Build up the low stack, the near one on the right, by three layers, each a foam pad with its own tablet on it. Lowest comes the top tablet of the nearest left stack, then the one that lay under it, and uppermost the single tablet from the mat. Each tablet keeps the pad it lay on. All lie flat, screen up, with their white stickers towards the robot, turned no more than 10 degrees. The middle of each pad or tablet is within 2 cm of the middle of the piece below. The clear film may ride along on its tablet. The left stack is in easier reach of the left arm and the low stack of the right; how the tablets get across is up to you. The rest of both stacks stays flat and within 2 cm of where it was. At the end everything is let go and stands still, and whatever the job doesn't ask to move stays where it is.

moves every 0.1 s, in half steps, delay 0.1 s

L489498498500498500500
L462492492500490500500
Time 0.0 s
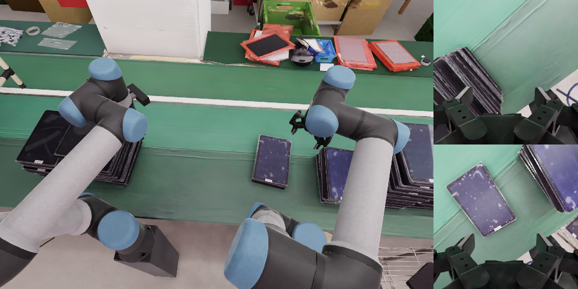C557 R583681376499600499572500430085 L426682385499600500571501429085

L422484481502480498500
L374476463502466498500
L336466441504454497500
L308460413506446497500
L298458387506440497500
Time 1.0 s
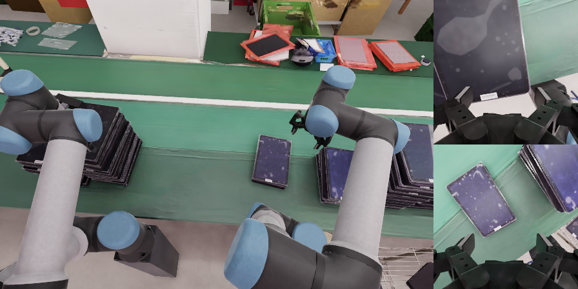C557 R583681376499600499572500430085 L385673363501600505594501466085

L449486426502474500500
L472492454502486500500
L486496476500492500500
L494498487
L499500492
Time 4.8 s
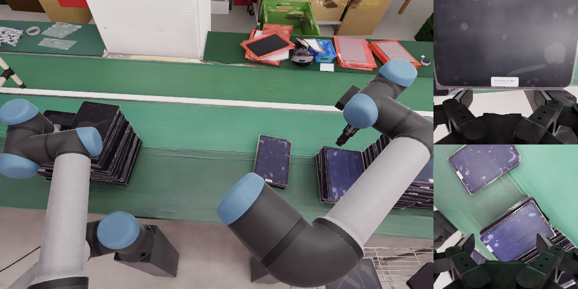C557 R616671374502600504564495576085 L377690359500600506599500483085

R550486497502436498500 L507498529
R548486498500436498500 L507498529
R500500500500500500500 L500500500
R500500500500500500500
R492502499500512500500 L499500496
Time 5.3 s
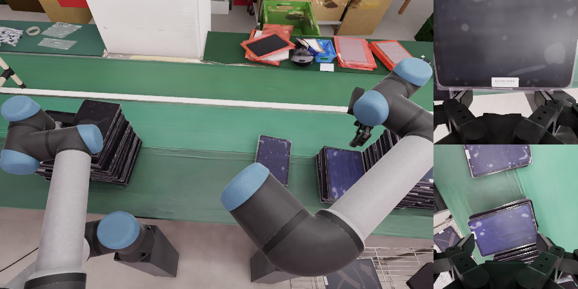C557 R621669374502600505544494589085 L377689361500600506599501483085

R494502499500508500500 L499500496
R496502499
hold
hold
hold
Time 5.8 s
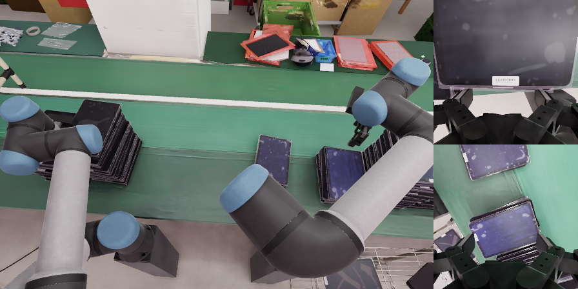C557 R621669374502600506548494588085 L377689360500600506599501483085

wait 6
R494502501500510502500 L500502500
R486504502500522502500 L500502498
R478506504498532502500
R472508503498540502500 L500504498
R488504502498516502500 L501502504
R506500499500492502500 L502500512
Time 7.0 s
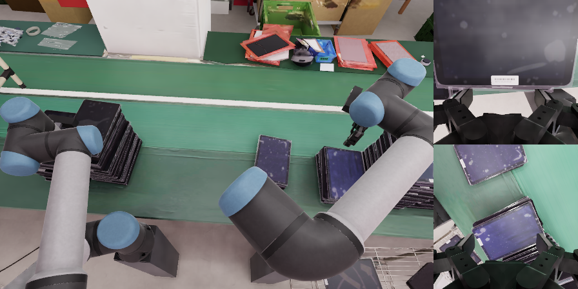C557 R618670374502600505559495581085 L377690360501600506599500483085

R524494498500466500500 L503498518
R536490498500450500500 L504498522
R544488498502442500500 L504496526
R546486498502438500500 L505496528
R548486498502436498500 L505494530
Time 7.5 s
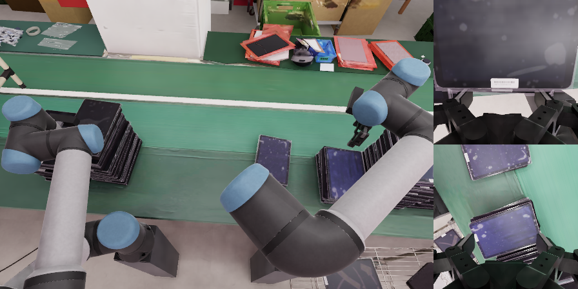C557 R622669374501600505541495591085 L378690362501600505599500483085

R550486497502436498500 L505494530
R542488499502448498500 L505494530
R533490500500458500500 L505494530
R522492500500474500500 L505494530
R514494500500484500500 L505494532
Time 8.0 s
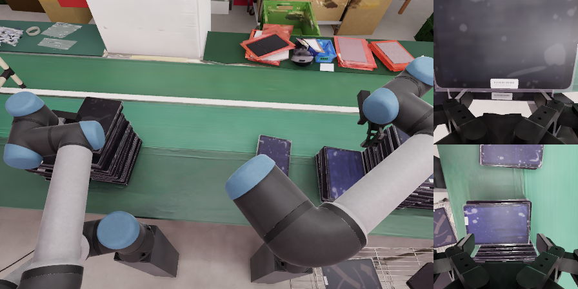C557 R628668373501600506514494599085 L378690365501600505599500483085

R500500500500500500500 L500500500
R500500500500500500500
L498502486
L498500486
L498500488
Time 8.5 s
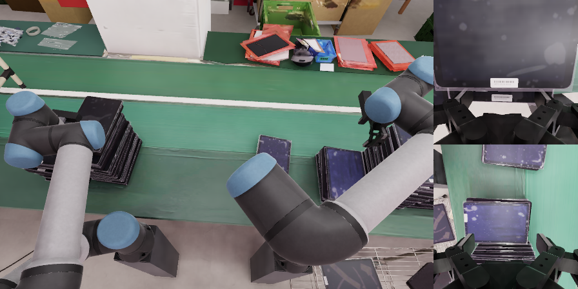C557 R628668373501600506512494599085 L378690365501600506599500483085

L499500492
hold
hold
hold
hold
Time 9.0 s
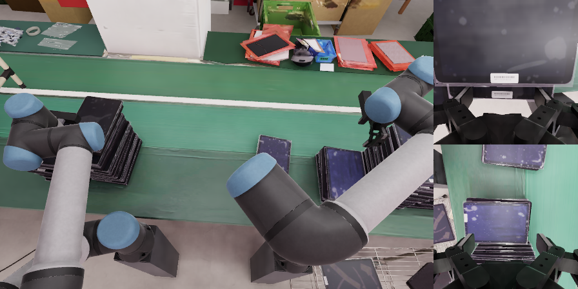C557 R628668373501600506512494599085 L378690364501600506599500483085

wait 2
R494502501500510500500 L500498502
R488504500500518500500 L501498504
R482504501500526502500 L501496504
R478506502498532502500 L503496506
R494502501500510500500 L504494511
R510498498500488500500 L505494515
R516496497500478500500 L504494522
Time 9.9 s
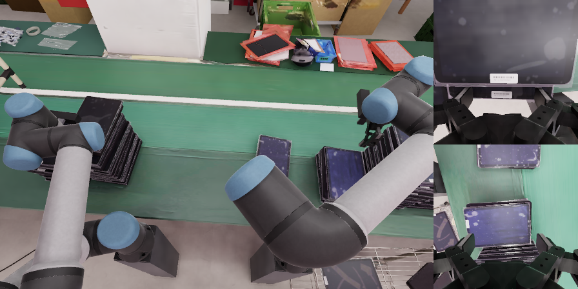C557 R626668374501600506522494597085 L378690364501600506599500483085

R520494499500474500500 L504496524
R516494499500480500500 L503496528
R510496500500488500500 L503496528
R506498501500494500500 L505494530
R504498499 L505494530
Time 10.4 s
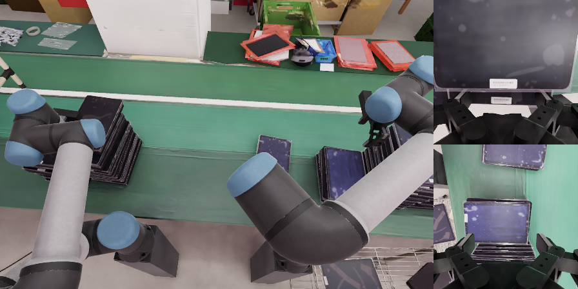C557 R628667373500600506511494599085 L379690367501600505599500483085

L505494532
L505494532
L505494532
L505494532
L505494532
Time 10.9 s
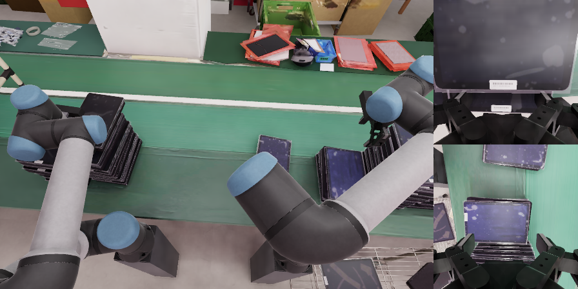C557 R629667373500600506511494599085 L379689371501600505599500483085

L505494532
L505494532
L505494532
L505494530
L505494530
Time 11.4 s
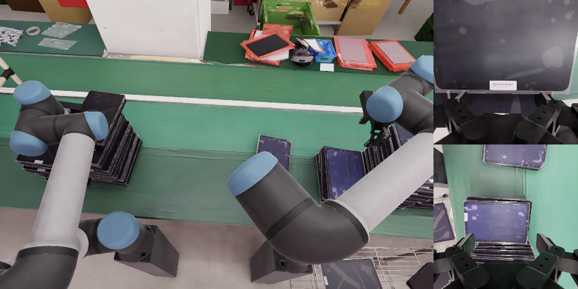C557 R629667373500600506511494599085 L380689374501600505599500483085

L501492516
L501490504
L500482498
L499476496
L499472496
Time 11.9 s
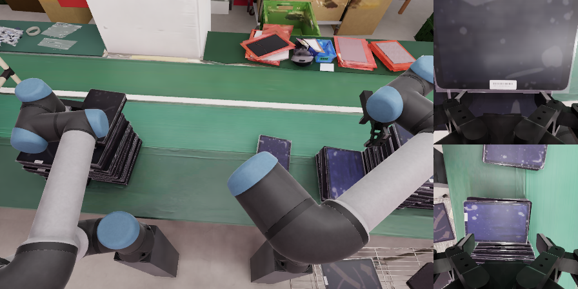C557 R629667373500600506511494599085 L380688375501600505599500483085

L500474498
L500474498
L498476498
L498476498
L498478498
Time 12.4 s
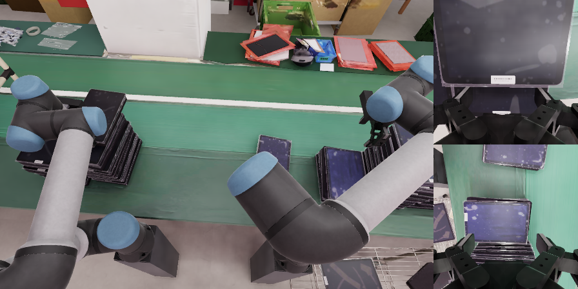C557 R629667373500600506511494599085 L380685374501600505599500483085

L500478498
L500480500
L500482500
L500484500
L500484500
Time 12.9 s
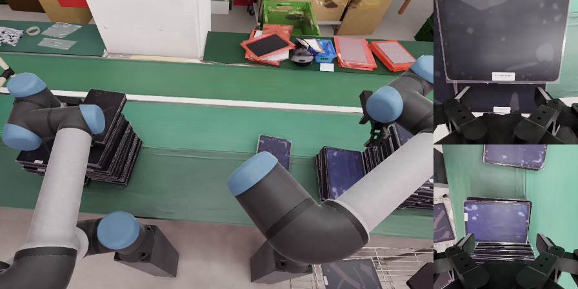C557 R629667373500600506511494599085 L380682374501600505599500483085

L500486500
L500486500
L498486500
L498486500
L498486500
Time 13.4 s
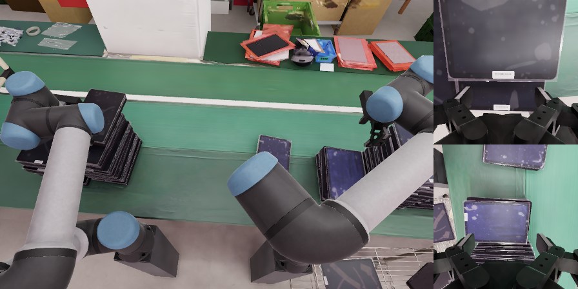C557 R629667373500600506511494599085 L380681374501600505599500483085

L500488500
L500488500
L500488500
L500488500
L500486500
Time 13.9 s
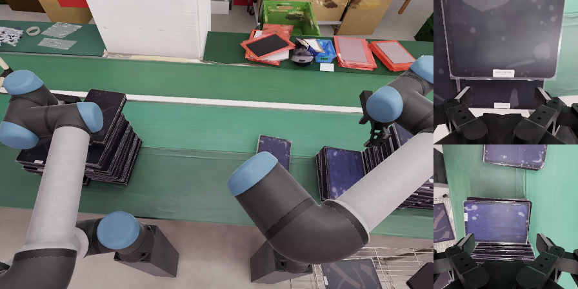C557 R629667373500600506511494599085 L380680373501600505599500483085

L500488502
L500490502
L500492502
L500494502
L500494502
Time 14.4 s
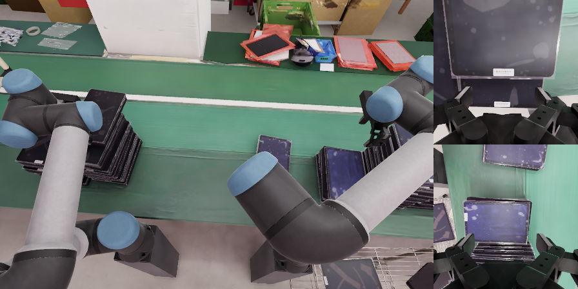C557 R629667373500600506511494599085 L380678373501600505599500483085

L500496502
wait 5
L500498502498500500500
L501492508493502497500
L503482518488506490500
L505472530481510483500
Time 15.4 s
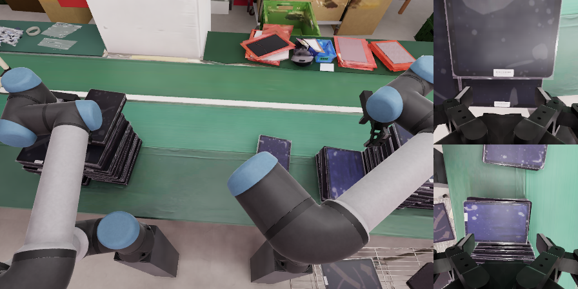C557 R629667373500600506511494599085 L380677374501600505598500483085

L508462545475514474500
L506454560470518465500
L505448576464520456500
L500444591462520448500
L492446607463518439500
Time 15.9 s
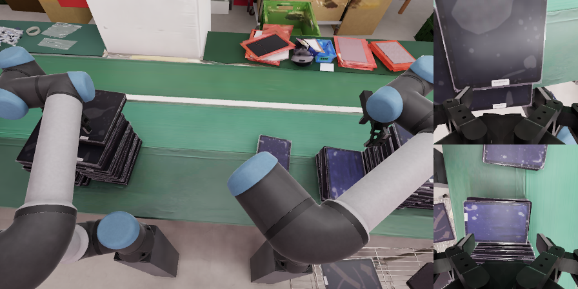C557 R629667373500600506511494599085 L381671382517598489595480476085

L482450621466514431500
L472458633469510426500
L460468643472506422500
L447480649478500419500
L435494651482494418500
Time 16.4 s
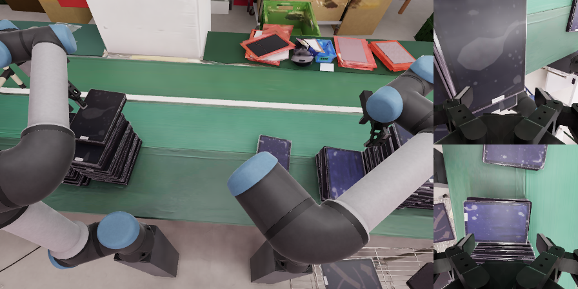C557 R629667373500600506511494599085 L378663401549582471579444476085

L424510647488488419500
L415524641491484424500
L409536631496480430500
L409544617499476437500
L412550603501476445500
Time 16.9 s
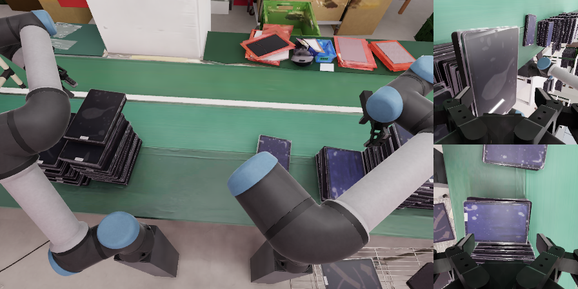C557 R629667373500600506511494599085 L367665423579555472552416484085

L419550583502476453500
L432546565502480463500
L449538545501484473500
L466528528501488482500
L478518516500494490500
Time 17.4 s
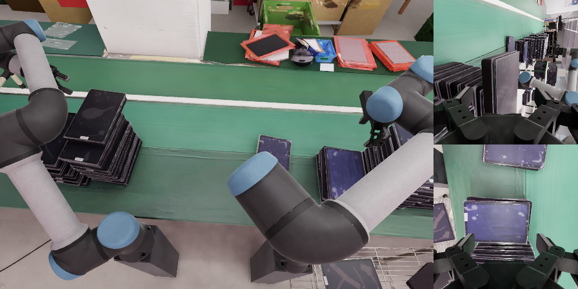C557 R629667373500600506511494599085 L358670433590538481536408487085

L487512508499496494500
L492508503
L494506501
L496506501
L496506501
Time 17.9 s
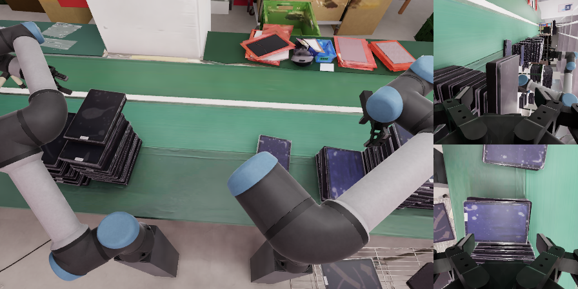C557 R629667373500600506511494599085 L356672435592535483534407488085

L498504500
hold
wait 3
L514508498499502494500
L550526493496506478500
L591546486493510461500
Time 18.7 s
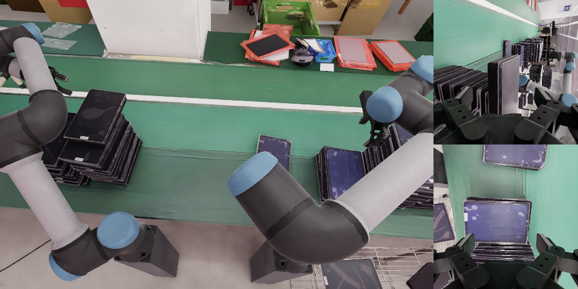C557 R629667373500600506511494599085 L356673435593534482532406489085

L628562480490512445500
L644564475487510439500
L628556476488506445500
L592538482491504461500
L557524488494502477500
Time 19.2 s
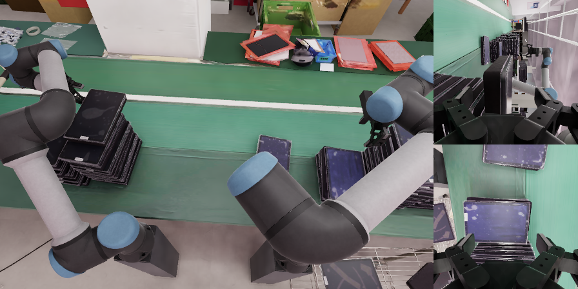C557 R629667373500600506511494599085 L374681432597507477505400492085

L532512495496500489500
L516506497499500494500
L508504499
L506502499
hold
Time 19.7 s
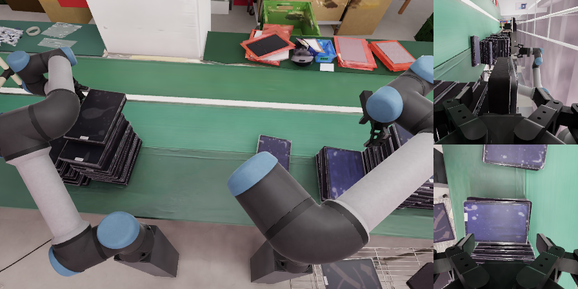C557 R629667373500600506511494599085 L378683431597501477500400493085

hold
hold
hold
hold
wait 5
L498498500500500500460
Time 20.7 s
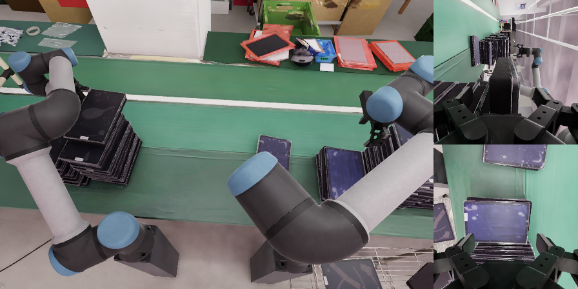C557 R629667373500600506511494599085 L378683431597501476499400494085

L498498500500500500460
L498498500500500500460
hold
L500500500500500500460
L500500500500500500460
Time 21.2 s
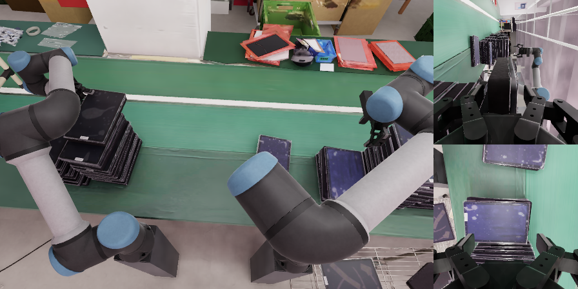C557 R629667373500600506511494599085 L378683431597501476500400493045

L500502500498500500460
L500502500498500500460
L500502500500500500466
L500500500500500500469
L500500500500500500469
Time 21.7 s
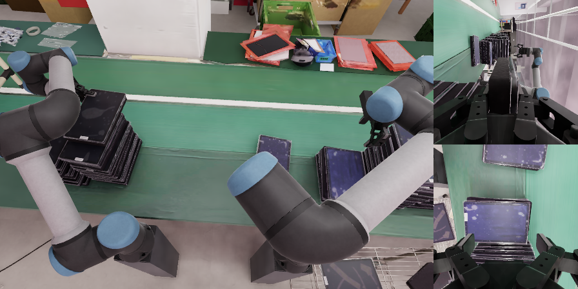C557 R629667373500600506511494599085 L378683431597501476500400494031

L500500500500500500469
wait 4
L500492498
L500482498
L502472498500500502490
L504464497501500506490
L506456497502500514490
L507452495503500520490
L509450494504498524490
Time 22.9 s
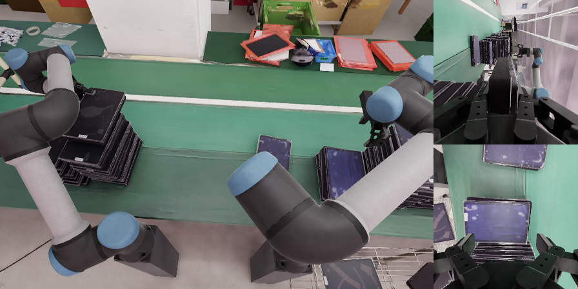C557 R629667373500600506511494599085 L378679431597504477503400493031

L511450494504498526490
L513450494505498528490
L513450496505498528490
L511458496504498524490
L510466496503500520490
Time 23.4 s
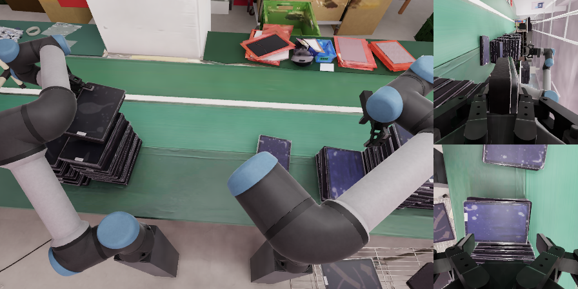C557 R629667373500600506511494599085 L379672430596518478517402491031

L508476497502500512490
L506484499501500508490
L506490499
L504494499
L504496499
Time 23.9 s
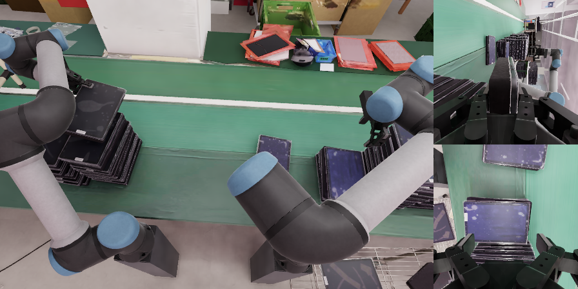C557 R629667373500600506511494599085 L380670430595523478522403491031

L504496499
L504496499
hold
hold
hold
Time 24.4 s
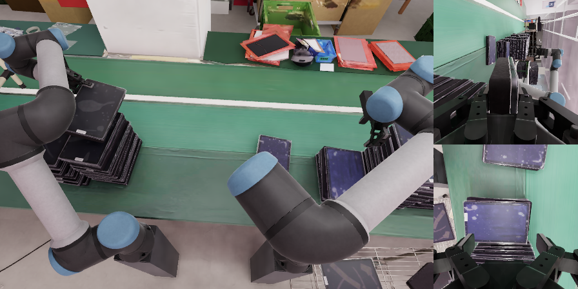C557 R629667373500600506511494599085 L380669430595524478522403490031

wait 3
L504502501
L517504507500500502490
L541506515499502508490
L569508525498502513490
L601508533497502519490
L630508538498502523490
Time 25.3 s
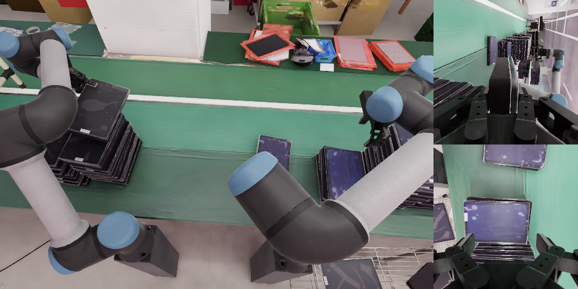C557 R629667373500600506511494599085 L386670432594527477525404491031

L659504539498502525490
L683500537500502524490
L704494530500500524490
L722488518502500522490
L734482502503498518490
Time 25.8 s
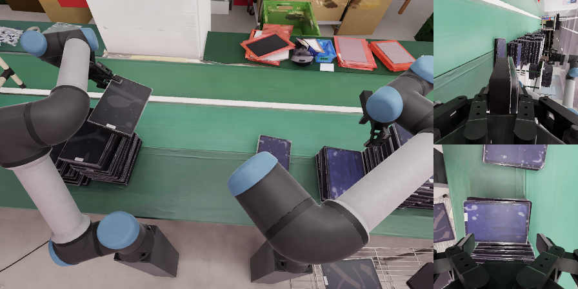C557 R629667373500600506511494599085 L409670437590538476536407491031

L741474483504498513490
L743466462504498510490
L738460443503500506490
L728456422502500500490
L713454406501502496490
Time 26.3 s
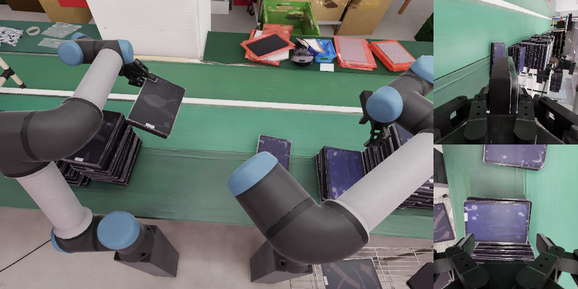C557 R629667373500600506511494599085 L448666433587545478544411490031

L693452393501504494490
L671454387501504492490
L645458388498506490490
L620462396498506490490
L592470411499506492490
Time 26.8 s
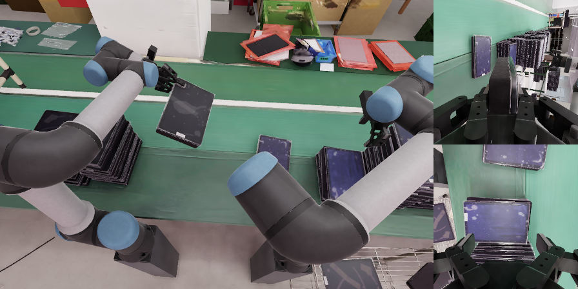C557 R629667373500600506511494599085 L474659418588542476540409489031

L563478432499504494490
L539484457
L522490476
L512494488
L507496495
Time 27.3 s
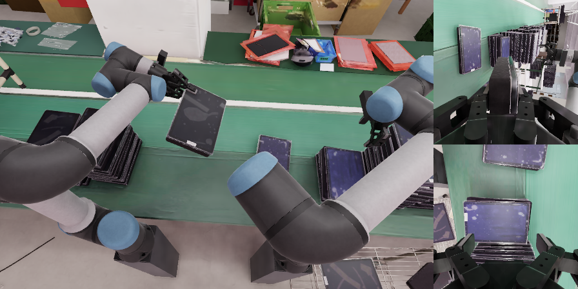C557 R629667373500600506511494599085 L482657409588540474538408489031

L504498497
hold
hold
hold
hold
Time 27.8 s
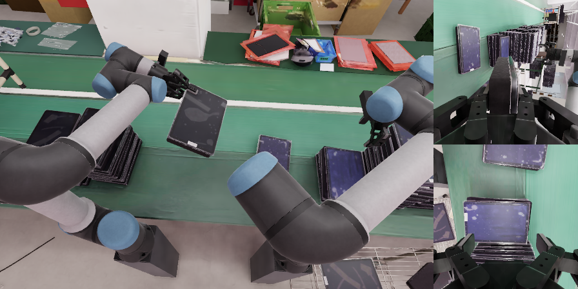C557 R629667373500600506511494599085 L483656409588540474538408489031

L505502503
L516508509
L536516520501502504490
L560528532501504508490
L589542545504506511490
L617552557505506515490
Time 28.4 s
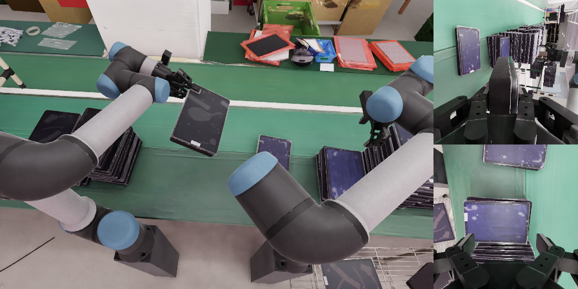C557 R629667373500600506511494599085 L487658411587541473539409488031

L647564564507506517490
L678574567509506517490
L706582564511504516490
L734590559513500514490
L686572543510500510490
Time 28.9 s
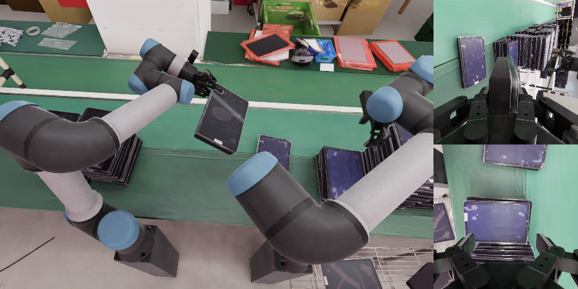C557 R629667373500600506511494599085 L512668420583549473546413483031

L704576532509498507490
L722582518509496505490
L753590505508494501490
L707574501508494499490
L722576484507492495490
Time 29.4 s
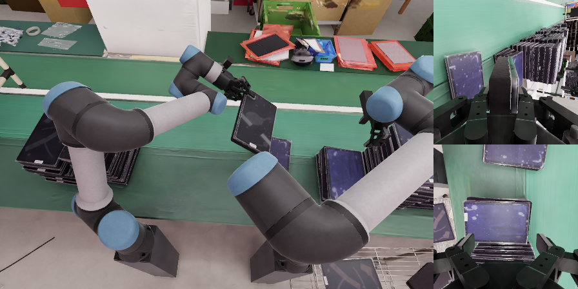C557 R629667373500600506511494599085 L545680424582553476549415480031

L732580466505490491490
L752586444502488487490
L703568451502490489490
L705570432500490486490
L701568416497490482490
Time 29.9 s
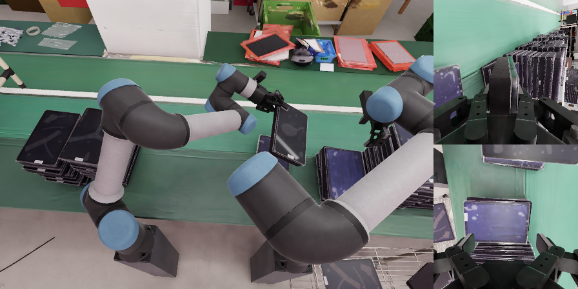C557 R629667373500600506511494599085 L575690418585550481546414480031

L706570399494490479490
L701570384492490475490
L686568378490492475490
L662562379488494476490
L633552390488494478490
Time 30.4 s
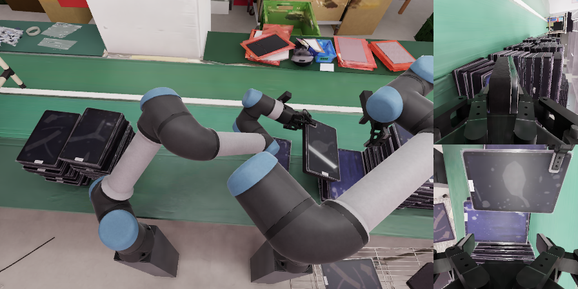C557 R629667373500600506511494599085 L607701401591539483536408485031

L604542407489496482490
L574532432492496487490
L545520458494498491490
L526514477
L515508491
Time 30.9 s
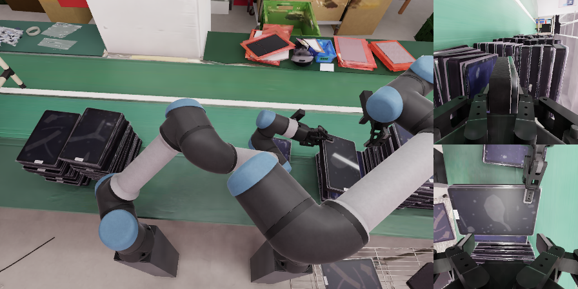C557 R629667373500600506511494599085 L619706390594531483529405491031

L508504499
L504504501
L505502503
L503502504
L503502504
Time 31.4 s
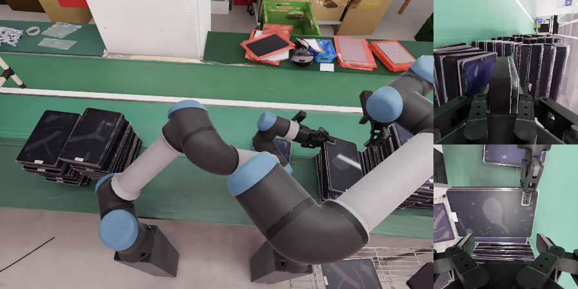C557 R629667373500600506511494599085 L620707389594530483529405491031

hold
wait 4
L508512501
L525536504
L533550504
L529544505
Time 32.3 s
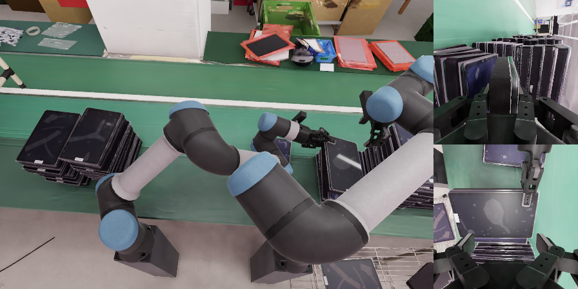C557 R629667373500600506511494599085 L622709390594530483529405491031

L521532502
L513518502
L506510501
L504504499
hold
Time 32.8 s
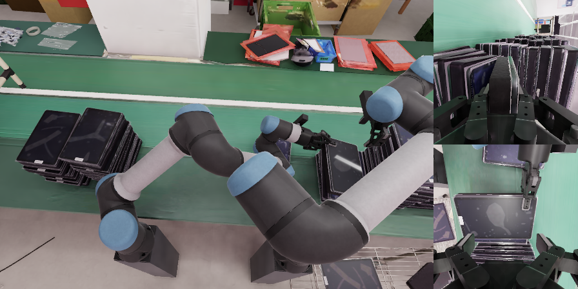C557 R629667373500600506511494599085 L625713390594530483529405491031

hold
hold
L500508500500500500540
L498516500500500500540
L498522502500500500540
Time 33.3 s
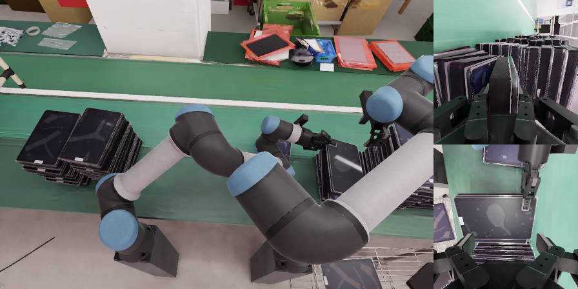C557 R629667373500600506511494599085 L625714390594530483529405491031

L496528503500500500540
L496532503500500500540
L496534503500500502533
L492532501500500502517
L488528500500500502514
